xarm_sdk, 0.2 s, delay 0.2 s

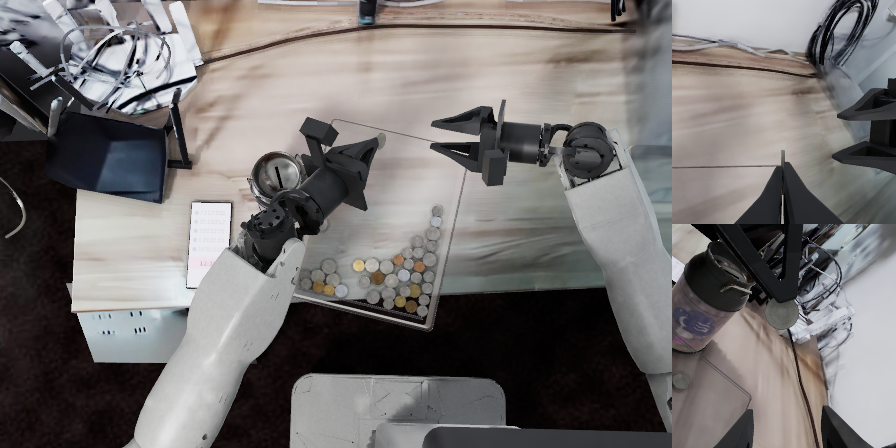R 545 4 222, 14 97 -21, 75 4 66, 34. L 523 104 235, 72 -61 -33, -41 -76 51, 1. Camera 211 143 1244, 19 1 -98, 3 -100 0
right.set_servo_cartesian([544.9, 4.2, 221.7, 107.9, -45.8, 158.9])
right.set_gripper_position(322)
left.set_servo_cartesian([522.6, 103.6, 234.9, 122.7, -52.7, 22.7])
left.set_gripper_position(12)

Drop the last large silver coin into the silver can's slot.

right.set_servo_cartesian([550.4, -8.4, 215.8, 107.8, -45.8, 159.1])
right.set_gripper_position(320)
left.set_servo_cartesian([506.9, 151.6, 230.7, 139.4, -51.8, 23.3])
left.set_gripper_position(0)
